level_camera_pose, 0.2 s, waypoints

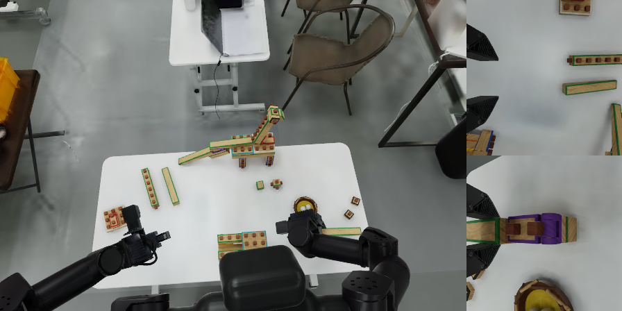R 352 1393 340, 50 87 3, -5 0 100, 31. L -285 1231 281, 7 94 33, 94 -18 31, 47. Camera 1464, -1 89 45, 100 1 0
R588848335550587503495500600031 L429808320507594533594482531047

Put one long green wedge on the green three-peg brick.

R588848334551586502494501600000 L429808320507594533594482530047
